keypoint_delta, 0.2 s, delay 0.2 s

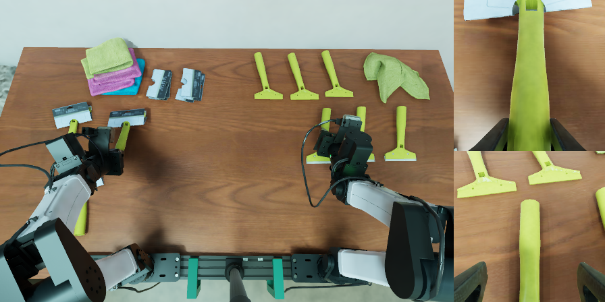R 332 710 316, 16 55 82, 98 0 -19, 66. L -317 721 249, 7 80 59, 100 -6 -4, 27. Camera 794, 1 94 34, 100 -1 0

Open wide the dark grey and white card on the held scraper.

R505485507468538459461526499 L535475530555491461619487483
